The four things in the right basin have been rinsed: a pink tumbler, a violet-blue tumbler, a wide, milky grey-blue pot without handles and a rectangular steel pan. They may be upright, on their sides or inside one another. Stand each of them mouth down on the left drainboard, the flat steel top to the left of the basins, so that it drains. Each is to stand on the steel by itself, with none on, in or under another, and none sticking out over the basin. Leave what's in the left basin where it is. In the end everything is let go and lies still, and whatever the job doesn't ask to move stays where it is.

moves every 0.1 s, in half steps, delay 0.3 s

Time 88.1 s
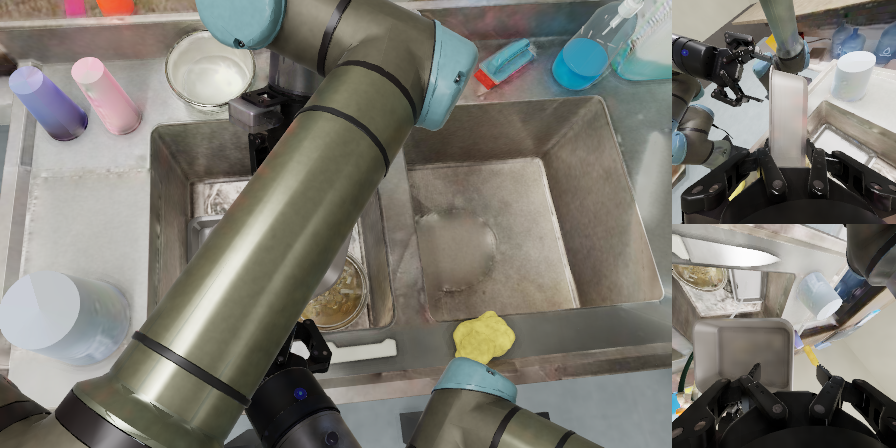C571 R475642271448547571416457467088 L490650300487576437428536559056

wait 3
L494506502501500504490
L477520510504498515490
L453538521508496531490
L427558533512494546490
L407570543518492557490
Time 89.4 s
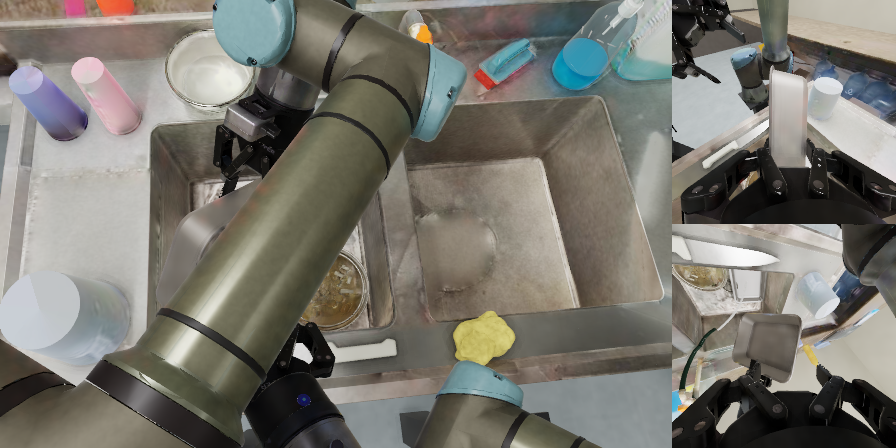C571 R476640270448547572416457467088 L471661309459574446418496557056

L402544569542502556490
L417536563540504550490
L434528555534504539490
L451520542527504530490
L470514527518502517490
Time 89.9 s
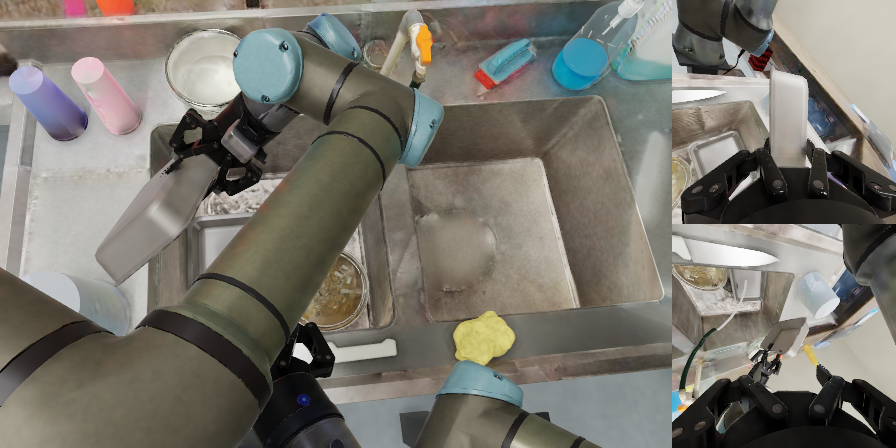C571 R476640270448547572416457467088 L447673325426558467433441546056

L484508512509502508490
L494506502
L496504498
hold
hold
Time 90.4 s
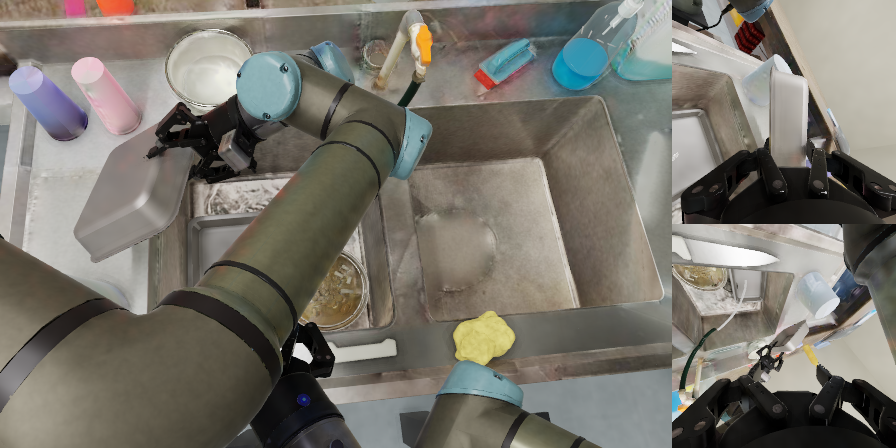C571 R476640270448547572416457467088 L439676332416549478446424535056

L490510503502498503490
L460530507510498513490
L422558513522496526490
L388582511534496535490
L372592506540496537490
L368592497542500536490
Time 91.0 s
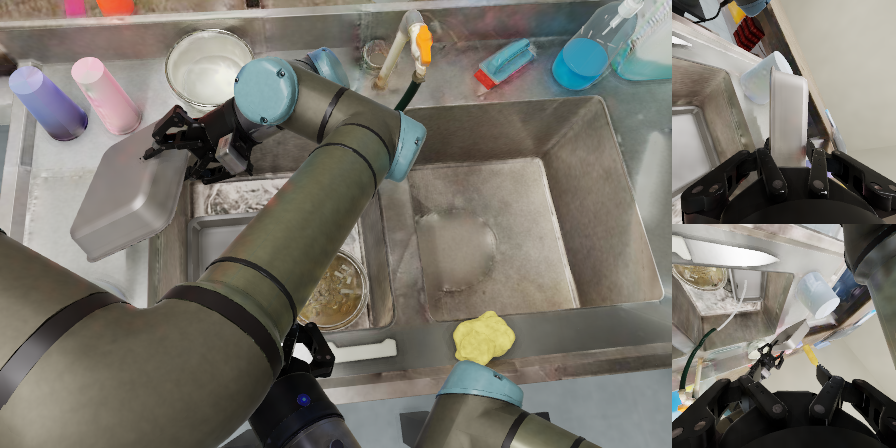C571 R476640270448547572416457467088 L434679333414546479449420532056

L380582490538502534490
L403566488532504526490
L437542490520504517490
L470520493510502507490
L492506496
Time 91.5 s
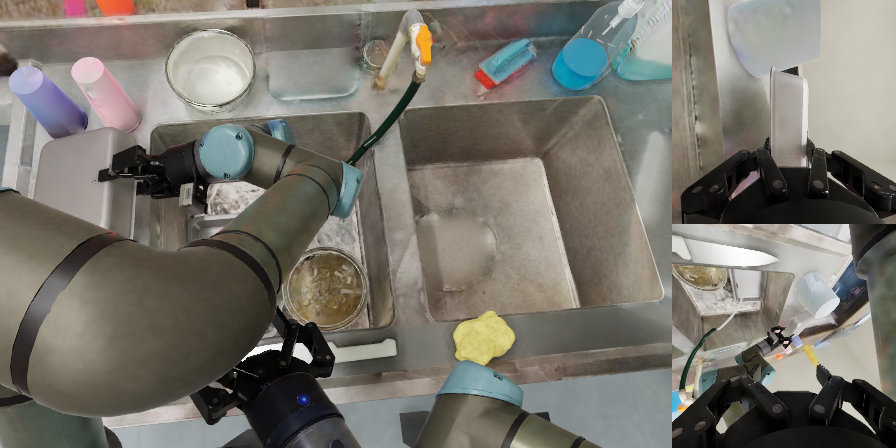C571 R476640270448547572416457467088 L410696334405528489471404507056

hold
hold
hold
L499508498
L499516498
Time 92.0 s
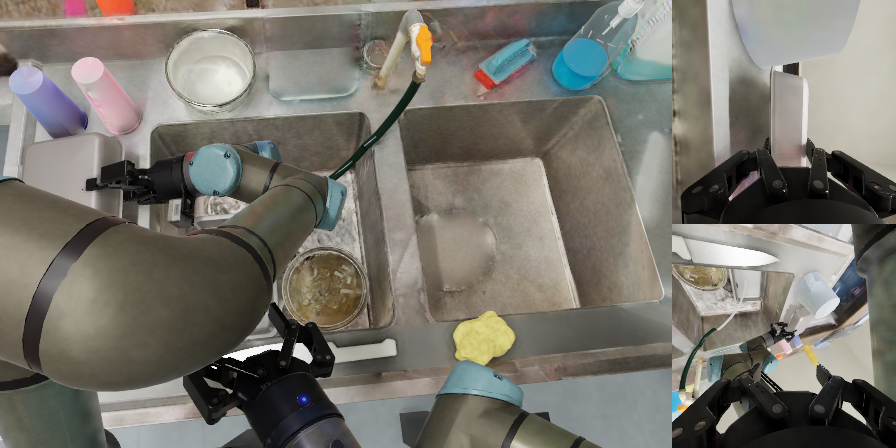C571 R476640270448547572416457467088 L402701333403522492478402498056

L499520498
L499520498
L499516498
L500514500
L500508500
L500504500
L500498500500500500514
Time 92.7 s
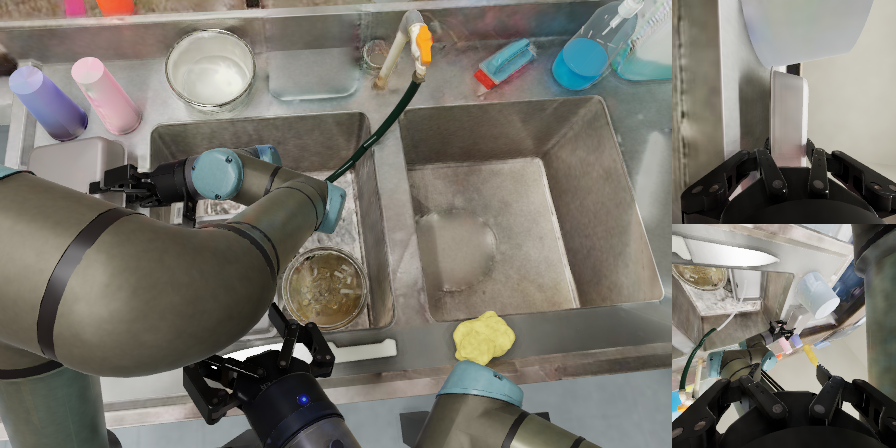C571 R476640270448547572416457467088 L402705333403522492478402498056

L500496500
L503496500501500494506
L504498502502500486500
L506502501503500480500
L504504499502500479505
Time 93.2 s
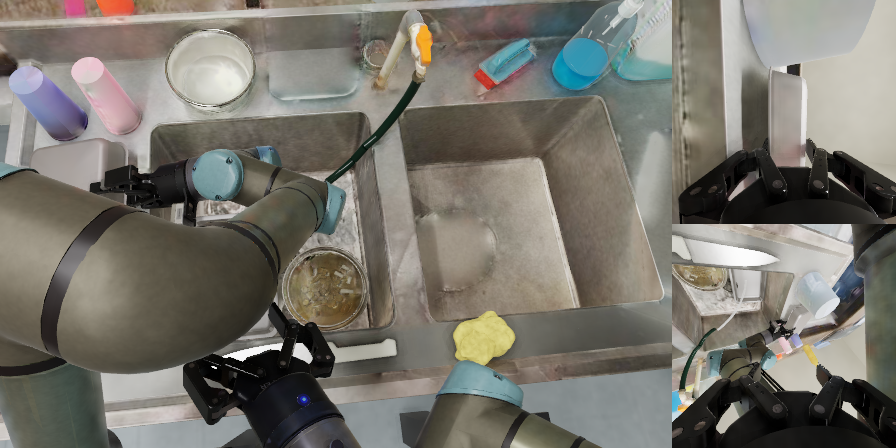C571 R476640270448547572416457467088 L402706332403522492478402498059

L504504499502500479513
L502504499502500476513
L503504500501500482515
L506504501501500484508
L514502502500500493512
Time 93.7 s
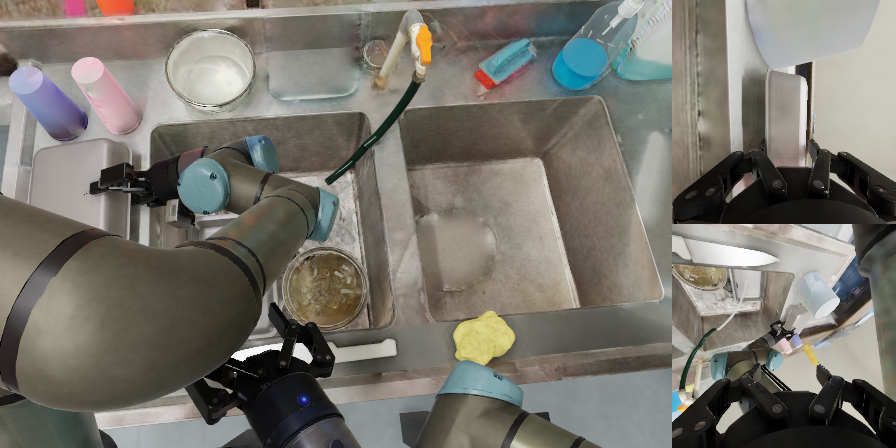C571 R476640270448547572416457467088 L403706333406534493466406497067

L516500501502500496506
L518498501500500500505
L512498503
L510494503
L508490501
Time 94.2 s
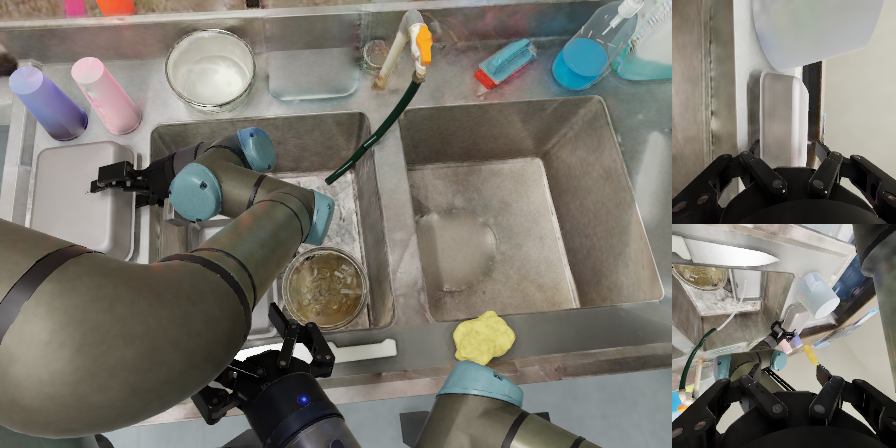C571 R476640270448547572416457467088 L405707333410544493456410496087

L511484502
L512482503
L512480503
L514480502
L512480503
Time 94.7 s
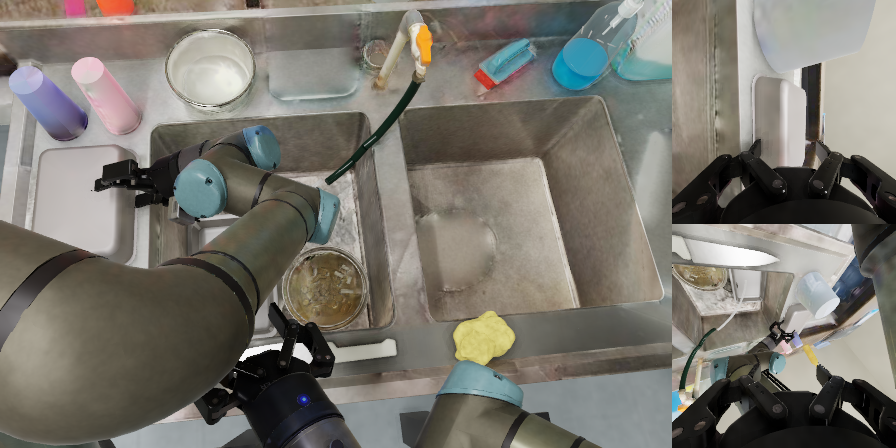C571 R476640270448547572416457467088 L407705333410544493456410497088

L512484503
L507490502
L504496502
hold
hold
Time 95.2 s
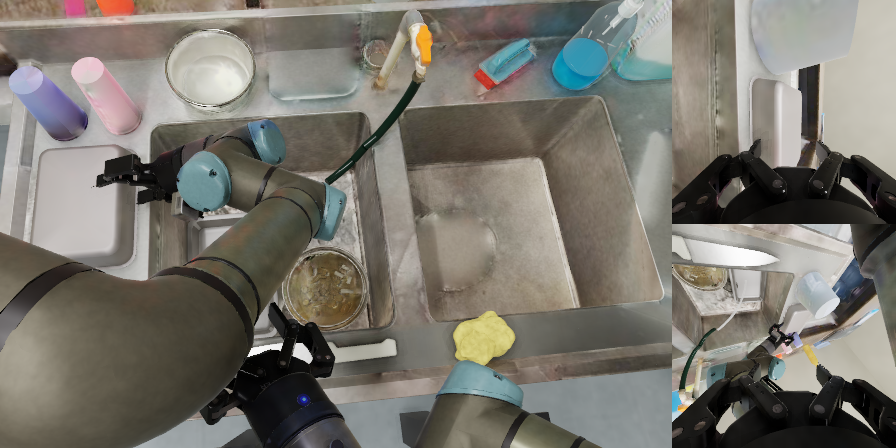C571 R476640270448547572416457467088 L410702333410544493456410497088

L511486504
L540456510
L572416513
L590388510
L584384502
L560414497
